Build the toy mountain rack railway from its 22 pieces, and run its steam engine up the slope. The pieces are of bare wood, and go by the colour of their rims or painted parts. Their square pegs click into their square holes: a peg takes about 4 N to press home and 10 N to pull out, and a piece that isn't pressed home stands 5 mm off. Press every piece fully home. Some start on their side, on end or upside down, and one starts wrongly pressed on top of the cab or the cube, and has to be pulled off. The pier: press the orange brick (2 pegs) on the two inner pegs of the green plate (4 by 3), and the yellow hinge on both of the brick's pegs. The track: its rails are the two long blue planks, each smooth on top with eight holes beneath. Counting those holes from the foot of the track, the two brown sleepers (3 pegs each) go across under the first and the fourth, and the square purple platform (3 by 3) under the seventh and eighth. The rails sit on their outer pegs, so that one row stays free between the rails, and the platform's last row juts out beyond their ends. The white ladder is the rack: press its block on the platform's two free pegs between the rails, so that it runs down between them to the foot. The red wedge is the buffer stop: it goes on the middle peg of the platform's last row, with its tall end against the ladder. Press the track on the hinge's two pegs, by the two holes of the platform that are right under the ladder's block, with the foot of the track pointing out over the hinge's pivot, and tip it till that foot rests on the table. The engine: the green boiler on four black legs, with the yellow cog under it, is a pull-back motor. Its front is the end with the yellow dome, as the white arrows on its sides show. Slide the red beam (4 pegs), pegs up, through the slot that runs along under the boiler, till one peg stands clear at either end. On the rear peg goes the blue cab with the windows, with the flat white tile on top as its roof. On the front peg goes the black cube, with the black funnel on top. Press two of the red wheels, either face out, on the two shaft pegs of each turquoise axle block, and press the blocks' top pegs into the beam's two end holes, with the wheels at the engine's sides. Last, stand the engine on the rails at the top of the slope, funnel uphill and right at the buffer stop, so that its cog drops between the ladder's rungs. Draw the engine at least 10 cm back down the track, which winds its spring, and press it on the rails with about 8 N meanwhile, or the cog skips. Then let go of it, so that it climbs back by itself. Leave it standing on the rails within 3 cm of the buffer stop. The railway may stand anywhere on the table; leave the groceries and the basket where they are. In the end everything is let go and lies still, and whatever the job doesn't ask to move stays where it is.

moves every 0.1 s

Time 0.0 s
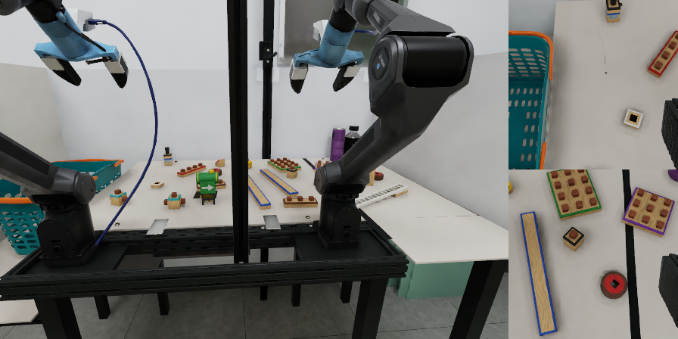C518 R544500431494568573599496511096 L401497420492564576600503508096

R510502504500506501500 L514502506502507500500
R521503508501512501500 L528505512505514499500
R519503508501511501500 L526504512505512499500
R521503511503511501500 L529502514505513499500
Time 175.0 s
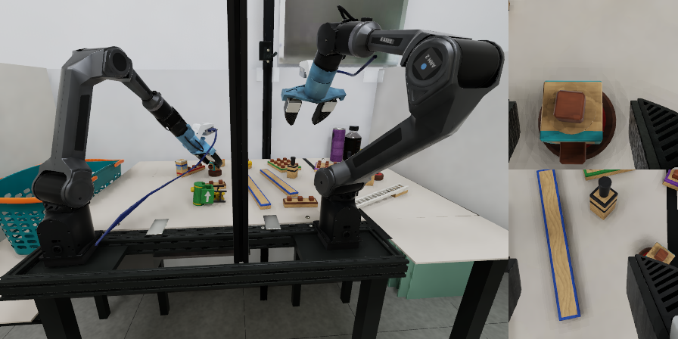C518 R536522433488575565599501517058 L462569479545575548573500432059

R513505507498504498521 L499493500
R525510515495507495521 L500486500
R531513520493509493512 L500480500
R531515522492508494500 L493478494498499499500
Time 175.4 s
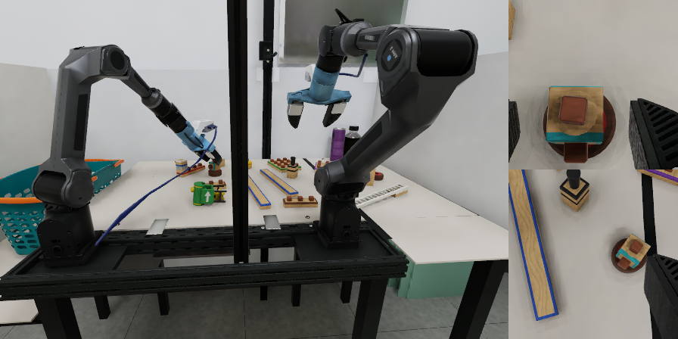C518 R544525436497580560600498508079 L462565479545575548574500432059

R533517523491508496500 L485479487496497499500
R534518524491508496500 L478481482494496499500
R522512517494505498500 L480490487495496499500
R522512517494505499500 L477492484495496500500
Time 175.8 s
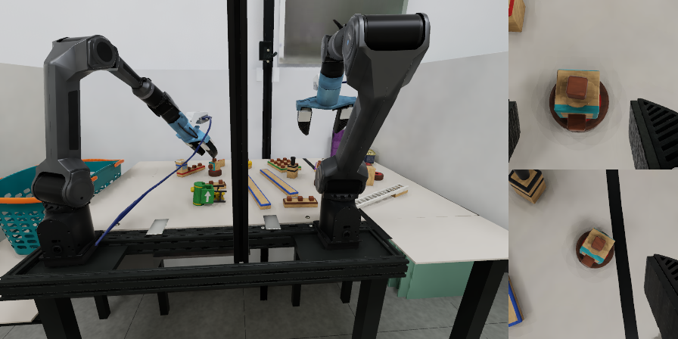C518 R553531442505586551600495500079 L459558475545576547575496434059

R527515518493505500500 L474492479494495500500
R533517521492506500500 L469489474493494500500
R535520522492506500500 L468487473494493500500
R535520522492505501500 L467486472495492501500
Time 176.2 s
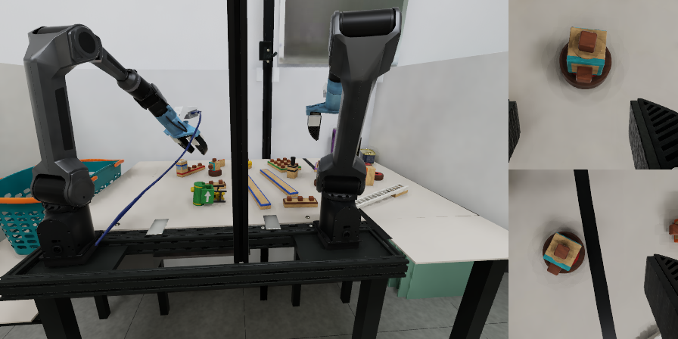C518 R564537448508591541600494492079 L450553467543578546579492439059

R535520521493505501500 L468487472495492501500
R536520521494504502500 L468487472496492501500
R536520520495504502500 L468487472497491501500
R536519520495503502500 L468487472497491501500
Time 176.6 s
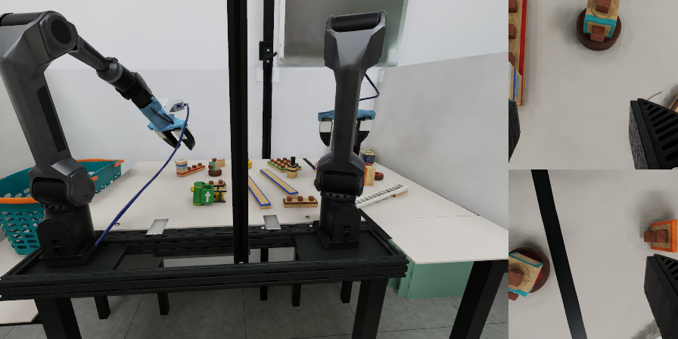C518 R575544454508594533599496487079 L440547458538579547584491447059

R536520520496502502500 L468487472498491501500
R537520519497502502500 L468487472498490501500
R537520518497502502500 L469487472499490501500
R537520518 L469487471500489501500
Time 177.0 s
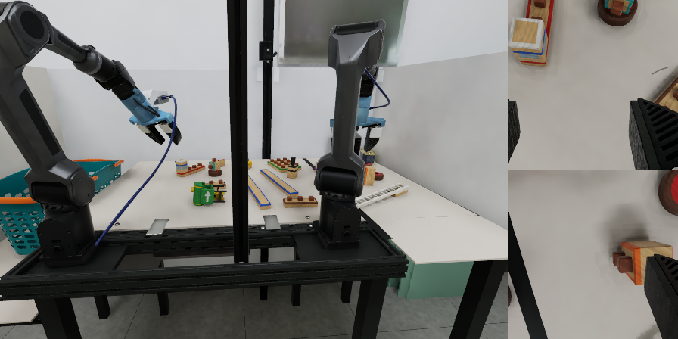C518 R585550460506596528599498484079 L432541450534579550588491454059

R537521518499501502500 L469486471501489501500
R537521517 L469486472501488502500
R537521517 L470486472501488502500
R537521516501498501500 L469486472502487502500
